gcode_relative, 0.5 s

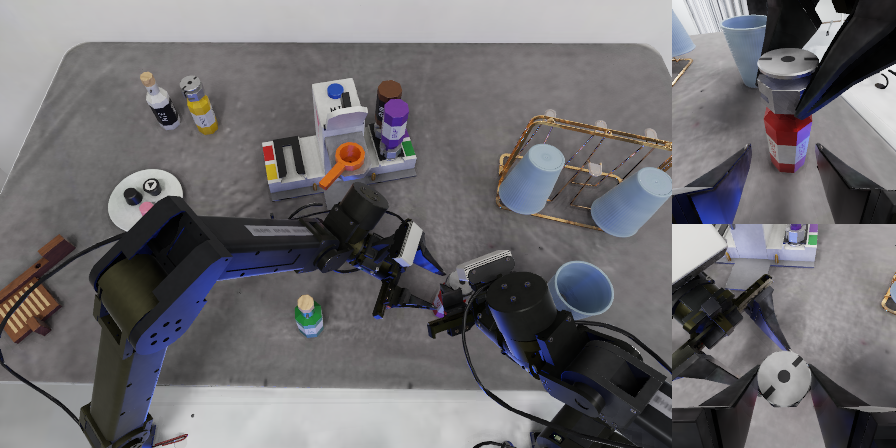R 215 -172 108, 66 28 -70, 34 -94 -6, 39. L 229 -145 57, -30 -86 -42, -95 33 1, 58. Camera -1 -3 726, 46 2 -89, 2 -100 -1

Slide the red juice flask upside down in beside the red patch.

T1 G91 G1 X1.7 Y2.1 Z16.1 A0.0 B0.0 C0.3 S0.0
T2 G91 G1 X-2.8 Y51.7 Z74.8 A-5.0 B1.8 C23.3 S58.0
